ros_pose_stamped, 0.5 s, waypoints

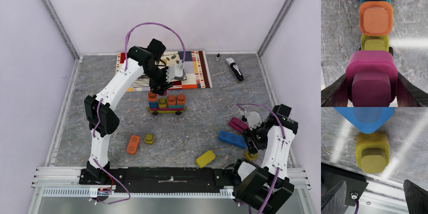R 110 -378 93, 16 6 -98, 41 -91 1, 57. L 351 27 195, 3 -51 -86, -100 0 -3, 42. Camera -167 8 951, 49 3 -87, 1 -100 -3
right_pose: {position: {x: 0.1097, y: -0.3780, z: 0.0926}, orientation: {x: -0.974, y: -0.210, z: -0.087, w: 0.014}}
right_gripper: {position: 0.0571}
left_pose: {position: {x: 0.3512, y: 0.0269, z: 0.1950}, orientation: {x: 0.678, y: -0.685, z: 0.199, w: 0.176}}
left_gripper: {position: 0.0416}

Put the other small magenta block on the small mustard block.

right_pose: {position: {x: 0.1001, y: -0.3807, z: 0.0259}, orientation: {x: -0.974, y: -0.211, z: -0.086, w: 0.017}}
right_gripper: {position: 0.0572}
left_pose: {position: {x: 0.3530, y: 0.0275, z: 0.1664}, orientation: {x: 0.684, y: -0.679, z: 0.203, w: 0.173}}
left_gripper: {position: 0.0235}
